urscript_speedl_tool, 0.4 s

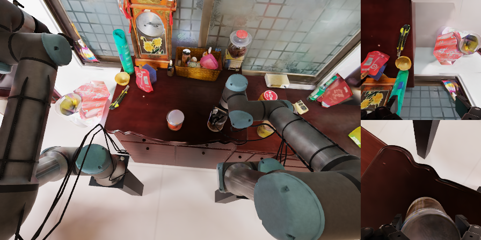R 224 864 446, 0 100 0, -88 0 -48, 82. L -447 530 588, 4 87 48, -100 0 8, 87. Camera 957, 2 89 46, 100 -2 0

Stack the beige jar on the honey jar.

speedl(in_tool([0.000, -0.001, -0.044, 0.00, 0.00, 0.00]), a=5) # right
rq_move(130) # right
speedl(in_tool([0.000, 0.000, 0.000, 0.00, 0.00, 0.00]), a=5) # left
rq_move(0) # left
